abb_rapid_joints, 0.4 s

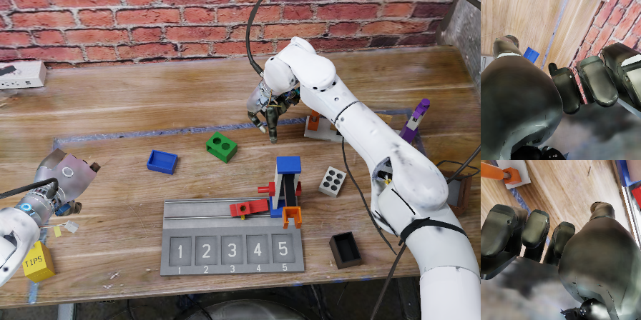R joints 20 -17 -73 -47 -24 10 65, 656 -95 159, -38 -21 -90, -86 -28 42, 43, tips -3 -134 247, -2 -188 249, 12 -136 156, 36 -137 149, 50 -146 133. L joints 83 61 -35 -132 43 -19 -40, 483 325 269, 33 26 -91, 91 -33 23, 58, tips -47 137 231, -45 207 228, -16 150 130, 6 152 125, 21 164 111. Camera 27 31 1134, 50 -4 -87, -8 -100 0
T_ROB_R: MoveAbsJ [20.1,-16.9,-73.1,-47.3,-24.1,9.8,65.4], vmax, fine, tool0;
T_ROB_R: g_MoveTo 43.5;
T_ROB_R: Set_thumb [-3.3,-134.4,247.4];
T_ROB_R: Set_index [-1.6,-188.4,249.0];
T_ROB_R: Set_middle [12.1,-136.1,155.8];
T_ROB_R: Set_ring [36.1,-137.0,149.4];
T_ROB_R: Set_little [49.9,-145.8,132.9];
T_ROB_L: MoveAbsJ [83.2,60.7,-34.8,-132.1,43.3,-19.1,-40.3], vmax, fine, tool0;
T_ROB_L: g_MoveTo 58.2;
T_ROB_L: Set_thumb [-47.0,137.4,231.3];
T_ROB_L: Set_index [-45.4,206.8,228.2];
T_ROB_L: Set_middle [-15.9,150.0,130.4];
T_ROB_L: Set_ring [5.8,152.1,124.8];
T_ROB_L: Set_little [20.8,163.8,111.4];

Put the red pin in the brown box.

T_ROB_R: MoveAbsJ [29.0,-10.3,-93.8,-54.1,-4.9,-15.4,78.5], vmax, fine, tool0;
T_ROB_R: g_MoveTo 42.1;
T_ROB_L: g_MoveTo 60.1;
T_ROB_L: Set_thumb [-46.9,137.8,231.2];
T_ROB_L: Set_index [-45.2,206.2,228.1];
T_ROB_L: Set_little [20.8,163.8,111.3];
